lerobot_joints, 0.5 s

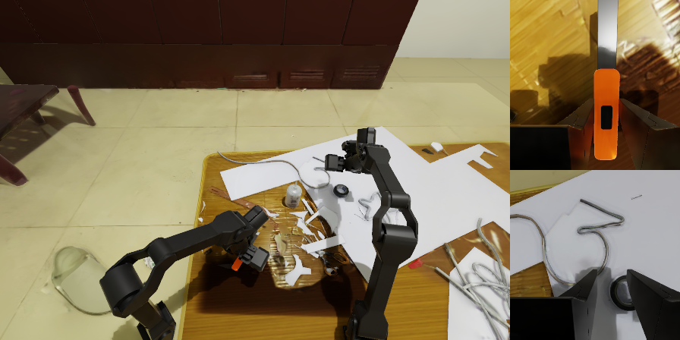R joints -7 121 111 -44 -7 -2, 544 -332 158, 59 4 -81, -3 -100 -7, 26. L joints -46 94 64 -52 -3 -16, 223 59 60, 14 -7 -99, -50 -87 -1, 18. Camera -93 16 817, 68 0 -73, 1 -100 1
{"right_j1.pos": -7.4, "right_j2.pos": 120.7, "right_j3.pos": 110.8, "right_j4.pos": -44.3, "right_j5.pos": -6.6, "right_j6.pos": -2.2, "right_grip.pos": 30, "left_j1.pos": -46.4, "left_j2.pos": 94.0, "left_j3.pos": 63.9, "left_j4.pos": -51.5, "left_j5.pos": -3.0, "left_j6.pos": -16.2, "left_grip.pos": 21}

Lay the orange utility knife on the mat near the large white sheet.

{"right_j1.pos": -7.4, "right_j2.pos": 120.7, "right_j3.pos": 110.8, "right_j4.pos": -44.3, "right_j5.pos": -6.6, "right_j6.pos": -2.2, "right_grip.pos": 30, "left_j1.pos": -46.8, "left_j2.pos": 110.8, "left_j3.pos": 77.2, "left_j4.pos": -47.7, "left_j5.pos": -3.2, "left_j6.pos": -16.8, "left_grip.pos": 11}
